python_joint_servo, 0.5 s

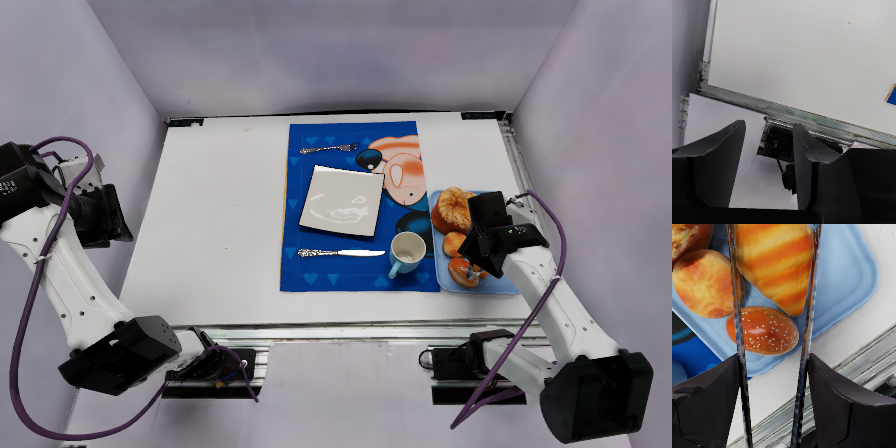R joints 8 63 46 -53 23 43, 215 -322 118, 36 -35 -87, -64 -77 4, 52. L joints 37 77 97 -87 9 20, 198 435 287, 40 11 -91, 27 -96 1, 39. Camera -110 -1 898, 48 2 -88, 0 -100 -2
right.servo_j([0.133, 1.091, 0.801, -0.929, 0.405, 0.756])
right.gripper.move(0.052)
left.servo_j([0.649, 1.340, 1.690, -1.523, 0.160, 0.352])
left.gripper.move(0.039)

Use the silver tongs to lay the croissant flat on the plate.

right.servo_j([0.202, 1.069, 1.111, -1.270, 0.463, 0.822])
right.gripper.move(0.041)
left.gripper.move(0.040)
